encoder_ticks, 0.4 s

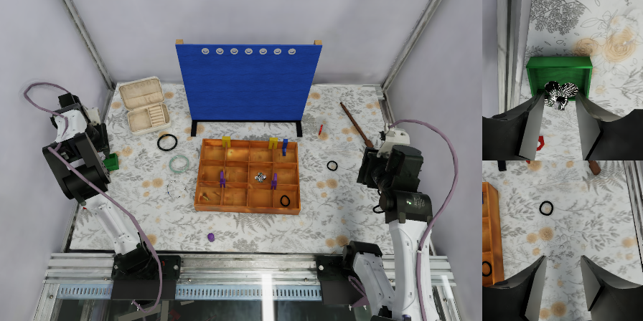R joints -8 41 49 -45 0 0, 228 -336 222, 80 -11 -60, -14 -99 -1, 41. L joints 29 119 93 -49 4 13, 371 510 60, 24 8 -97, 26 -96 -2, 37. Camera -176 25 981, 50 0 -87, 0 -100 0
1957,2517,2607,1532,2045,2048,41,2376,3405,3104,1485,2093,2199,37

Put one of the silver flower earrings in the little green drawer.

1957,2517,2607,1532,2045,2048,41,2379,3417,3067,1533,2105,2206,34
